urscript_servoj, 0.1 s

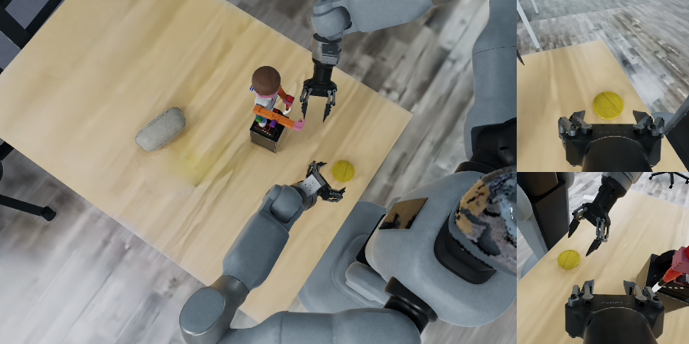R joints -136 -42 66 89 48 23 -59, 381 -192 135, -28 57 -77, 88 47 3, 53. L joints -8 -54 86 -110 -47 16 23, 239 -106 55, -23 -67 -71, -94 33 0, 88. Camera 251 250 1356, 14 -18 -97, -82 -57 -1
servoj([-2.3780, -0.7271, 1.1602, 1.5585, 0.8421, 0.4100, -1.0260]) # right
rq_move(121) # right
servoj([-0.1315, -0.9476, 1.4962, -1.9144, -0.8285, 0.2766, 0.3969]) # left
rq_move(34) # left

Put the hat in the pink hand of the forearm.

servoj([-2.3976, -0.7412, 1.1505, 1.5667, 0.8173, 0.4017, -1.0079]) # right
rq_move(119) # right
rq_move(37) # left
